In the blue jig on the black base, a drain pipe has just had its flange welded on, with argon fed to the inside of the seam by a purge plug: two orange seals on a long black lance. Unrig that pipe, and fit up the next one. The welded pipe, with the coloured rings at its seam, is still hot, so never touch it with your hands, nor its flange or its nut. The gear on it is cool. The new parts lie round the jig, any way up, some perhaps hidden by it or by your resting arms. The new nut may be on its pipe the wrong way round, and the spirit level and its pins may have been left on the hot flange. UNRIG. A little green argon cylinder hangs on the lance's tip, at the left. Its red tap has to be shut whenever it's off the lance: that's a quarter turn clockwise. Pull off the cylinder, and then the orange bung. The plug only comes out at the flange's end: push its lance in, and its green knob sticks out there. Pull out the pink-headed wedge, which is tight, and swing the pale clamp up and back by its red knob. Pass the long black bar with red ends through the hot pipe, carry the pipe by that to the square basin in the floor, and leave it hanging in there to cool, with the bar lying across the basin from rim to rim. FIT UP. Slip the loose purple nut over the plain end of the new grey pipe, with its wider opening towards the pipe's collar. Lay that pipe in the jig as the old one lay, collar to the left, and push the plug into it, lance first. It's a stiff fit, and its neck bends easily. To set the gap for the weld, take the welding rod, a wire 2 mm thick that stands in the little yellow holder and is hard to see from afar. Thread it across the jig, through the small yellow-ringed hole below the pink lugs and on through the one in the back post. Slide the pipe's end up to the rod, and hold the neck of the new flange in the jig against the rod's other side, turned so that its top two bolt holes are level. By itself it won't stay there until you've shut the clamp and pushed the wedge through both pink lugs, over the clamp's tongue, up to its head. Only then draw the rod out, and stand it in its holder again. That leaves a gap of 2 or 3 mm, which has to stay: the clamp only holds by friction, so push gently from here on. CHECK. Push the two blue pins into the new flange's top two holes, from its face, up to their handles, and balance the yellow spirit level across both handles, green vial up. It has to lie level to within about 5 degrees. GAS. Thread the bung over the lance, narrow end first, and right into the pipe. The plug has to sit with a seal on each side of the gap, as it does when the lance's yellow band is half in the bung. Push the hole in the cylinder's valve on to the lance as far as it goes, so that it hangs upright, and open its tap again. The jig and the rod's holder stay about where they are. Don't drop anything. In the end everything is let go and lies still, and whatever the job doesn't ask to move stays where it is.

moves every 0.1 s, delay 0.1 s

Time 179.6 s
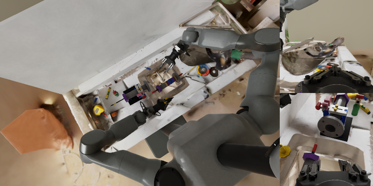C580 R544727334456576453427500568046e647625327 L565718282585510552552500415002e448644213

L499510500
L500509499
L500508499
L500507499
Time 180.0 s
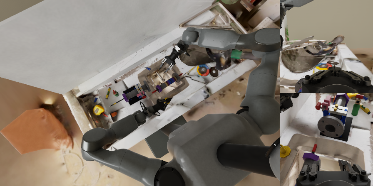C580 R544727334456576453427500568046e647625327 L564721282585510552552500415002e449645215

L500507499
L501506499
L501505500e502500507
L500503500e502499506
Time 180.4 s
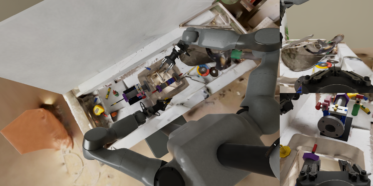C580 R544727334456576453427500568046e647625327 L565724282585510552552500415002e449647216

hold
hold
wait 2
R497505503500506499500 L500500500500500500519
R493510507501513498500 L500500500500500500519
